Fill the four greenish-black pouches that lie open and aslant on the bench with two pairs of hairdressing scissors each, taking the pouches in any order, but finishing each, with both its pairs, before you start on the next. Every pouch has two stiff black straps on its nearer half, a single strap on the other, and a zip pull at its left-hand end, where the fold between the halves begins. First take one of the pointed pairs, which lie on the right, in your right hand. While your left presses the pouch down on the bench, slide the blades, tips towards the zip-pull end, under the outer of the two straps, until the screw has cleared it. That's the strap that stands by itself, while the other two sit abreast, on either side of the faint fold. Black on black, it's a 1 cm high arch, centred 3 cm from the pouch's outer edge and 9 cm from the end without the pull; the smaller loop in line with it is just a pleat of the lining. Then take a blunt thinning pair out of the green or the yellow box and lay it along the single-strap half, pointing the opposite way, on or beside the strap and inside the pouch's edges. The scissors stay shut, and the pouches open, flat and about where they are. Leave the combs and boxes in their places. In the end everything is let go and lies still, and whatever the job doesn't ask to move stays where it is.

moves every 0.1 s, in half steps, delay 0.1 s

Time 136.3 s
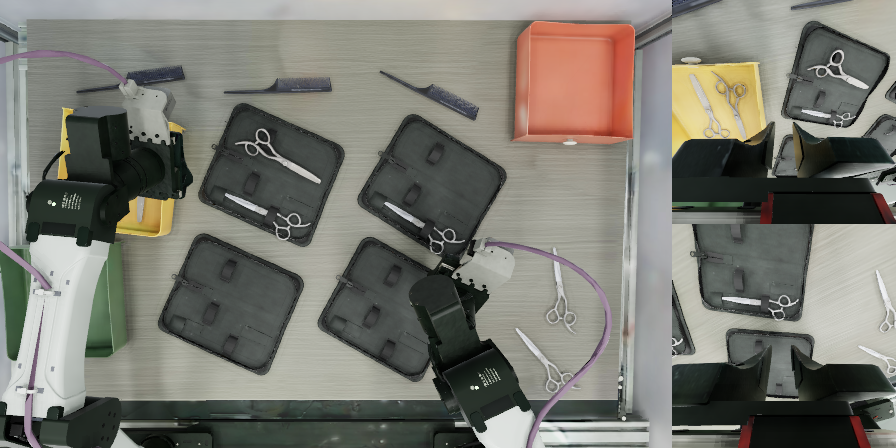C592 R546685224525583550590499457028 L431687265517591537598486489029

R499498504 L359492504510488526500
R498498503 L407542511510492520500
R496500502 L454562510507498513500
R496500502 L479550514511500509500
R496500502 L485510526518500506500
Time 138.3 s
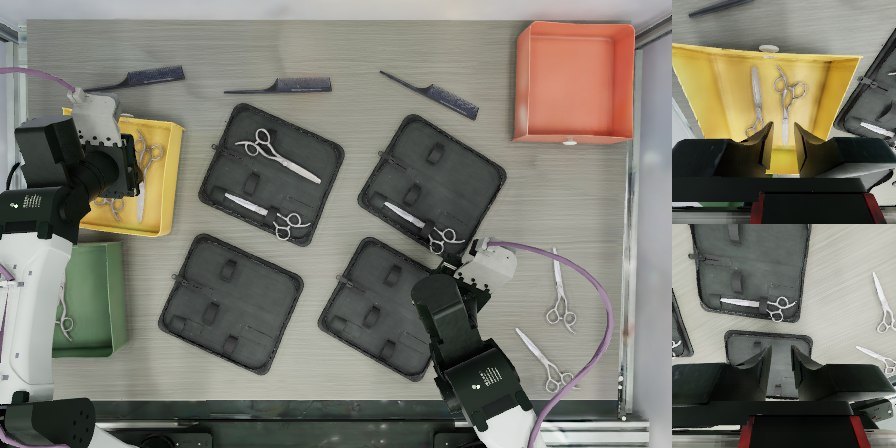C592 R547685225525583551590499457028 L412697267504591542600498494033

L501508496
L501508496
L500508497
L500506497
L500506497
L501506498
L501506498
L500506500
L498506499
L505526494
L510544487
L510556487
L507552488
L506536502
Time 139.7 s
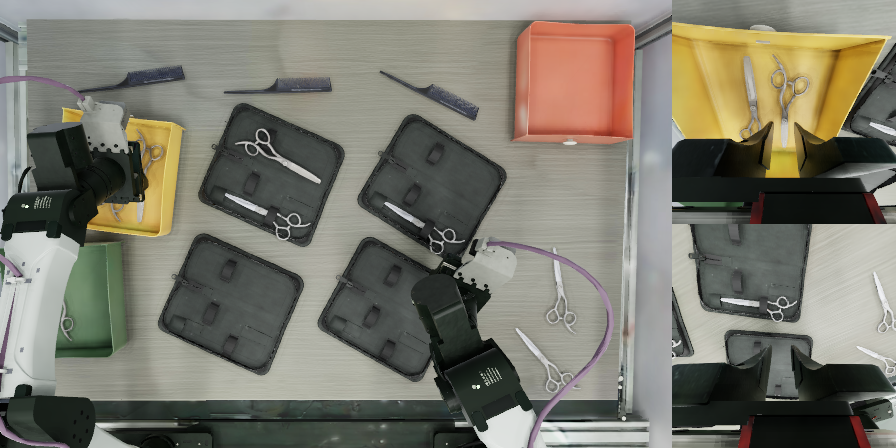C592 R547685225525583551590499457028 L412704264504592539600498494033

L507532508506500499500
L505524507
L506520505
L506518502
L507520498
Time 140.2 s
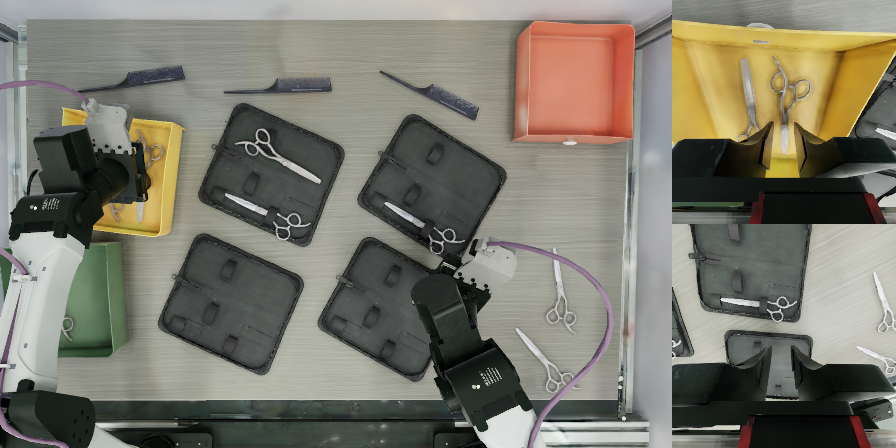C592 R547685225525583551590499457028 L412705265504591542600498494033

L505520497
L507520495
L507518495
L505514497
L506508499
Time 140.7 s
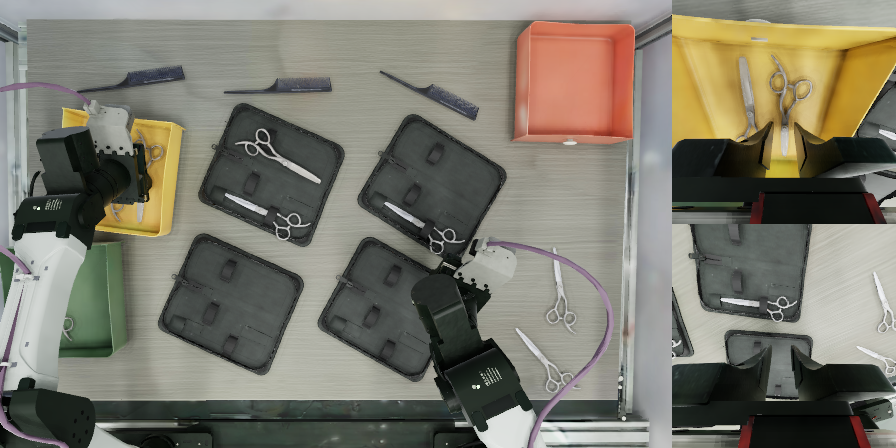C592 R547685225525583551590499457028 L412707265504591541600498494033

L504506501
L504508498
L501506498
L500506497
L500504497
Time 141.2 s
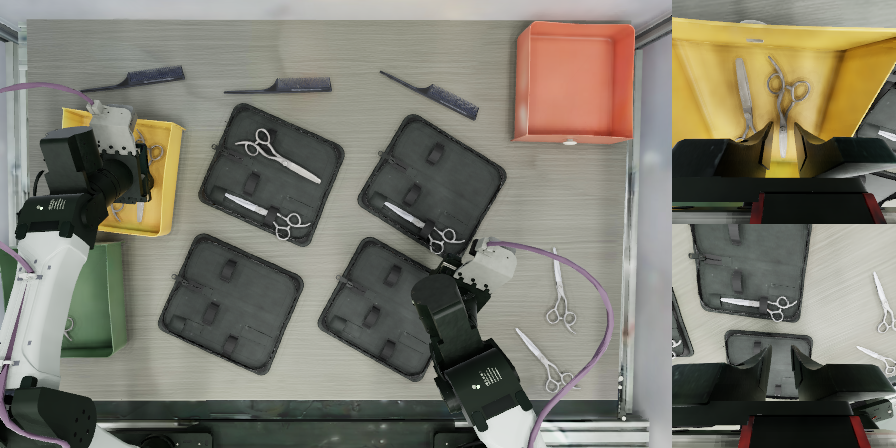C592 R547685225525583551590499457028 L413707265504591542600498494033

hold
hold
L500502497500500500467
L500502497500500500467
L500502497500500500478
L498502496499500502489
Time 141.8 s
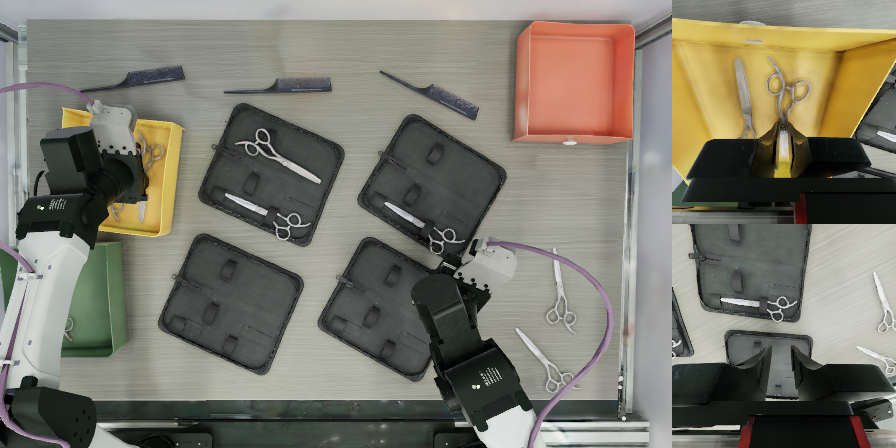C592 R547685225525583551590499457028 L413707265505591542600498494012

L498502496499500502489
L498502496499500502489
L498502496
L498502496
L498502496
L498502496
L498502496
L498502496
L498502496
L498502496
L498476496
L498448496
L499420494
L499392494
L499362504
L501342508508500499490
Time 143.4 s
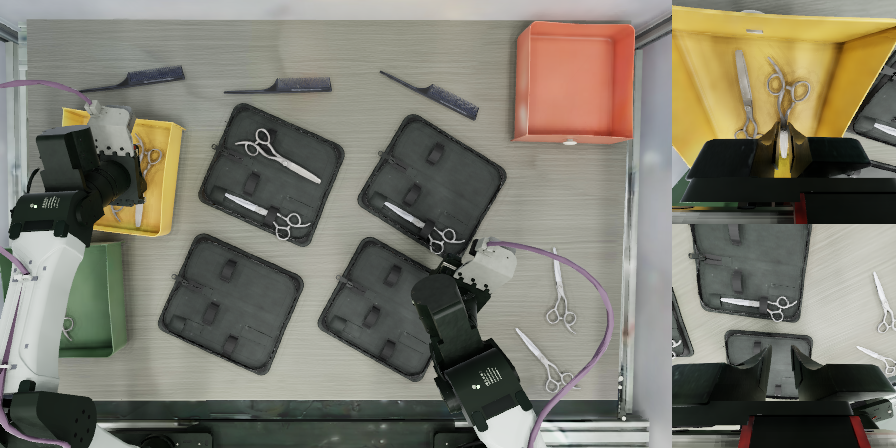C592 R547685225525583551590499457028 L413702264504593537600498494012

L531334496510504500490
L559336480507506501490
L610374457506512499490
L647402445507516498490
L663428437508518499490
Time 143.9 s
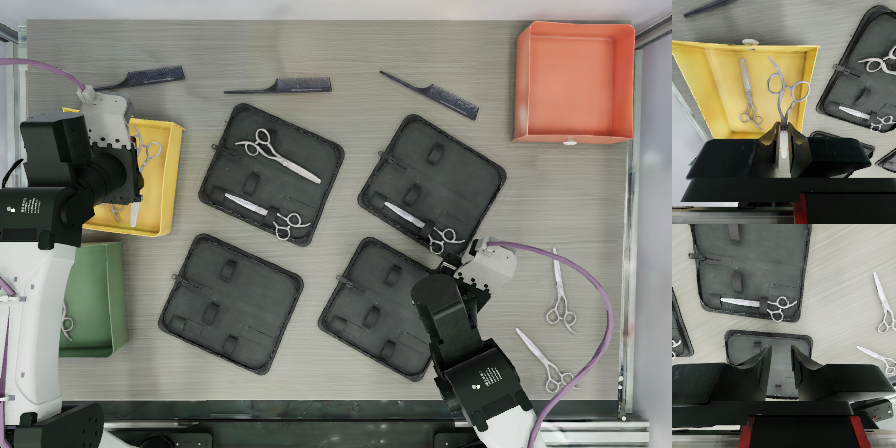C592 R547685225525583551590499457028 L425685262506593538599499488012

L665448436508518499490
L657458445510514497490
L653462454512512497490
L652458459515510497490
L654454463517510495490
